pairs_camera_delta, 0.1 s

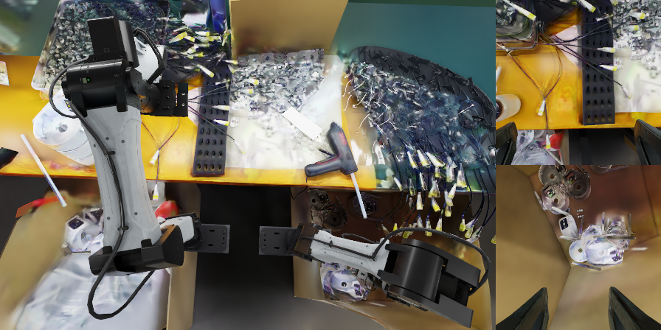R 386 326 883, 8 9 99, 92 39 -11, 49. L -189 -140 597, 2 -15 99, 100 3 -2, 98. Camera 829, 0 -31 -95

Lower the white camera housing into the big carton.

R: position x=-2 y=-5 z=-4 rotation rx=+0.6 ry=+0.4 rz=-1.6 grip=+1 | L: rotation rx=+0.1 ry=+0.0 rz=+0.0 grip=+1
